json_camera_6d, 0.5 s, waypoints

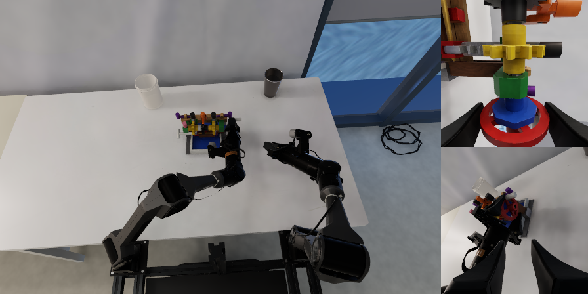R 174 -5 873, -58 -35 73, 77 5 64, 30. L 44 -77 1007, -1 -80 60, -2 -60 -80, 73. Camera 979, -3 -49 -87
{"right": {"position": [0.174, -0.005, 0.873], "rotation": [0.263, -0.933, -0.244, 0.771, 0.051, 0.635], "gripper": 0.030}, "left": {"position": [0.044, -0.077, 1.007], "rotation": [-1.000, 0.017, 0.011, -0.019, -0.602, -0.799], "gripper": 0.073}}

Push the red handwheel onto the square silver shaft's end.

{"right": {"position": [0.166, -0.013, 0.873], "rotation": [0.312, -0.943, -0.118, 0.729, 0.158, 0.666], "gripper": 0.030}, "left": {"position": [0.043, -0.070, 1.002], "rotation": [-1.000, 0.029, 0.004, -0.020, -0.601, -0.799], "gripper": 0.088}}
